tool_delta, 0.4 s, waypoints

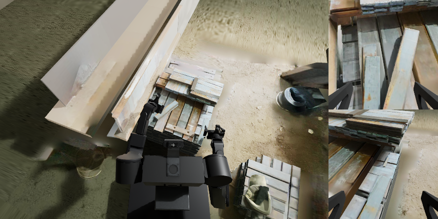R 364 1185 538, 2 35 94, 100 2 -3, 99. L -37 1160 712, 34 72 60, 86 1 -51, 82. Camera 1288, 1 86 50, 100 -1 0

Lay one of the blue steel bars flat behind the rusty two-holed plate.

R504515493499499499500 L523533543485480517490
